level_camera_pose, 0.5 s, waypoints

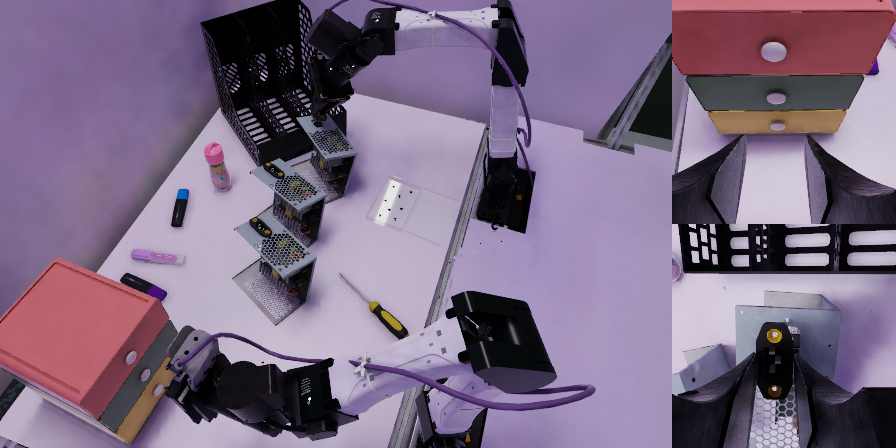R -42 751 905, -50 78 39, 83 29 48, 24. L -239 740 275, -89 18 41, 42 0 91, 38. Camera 942, 0 80 60, 100 0 0
R490688476450578539583529548024 L440685319411518541542500591038

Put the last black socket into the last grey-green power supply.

R491687478453578542585527546018
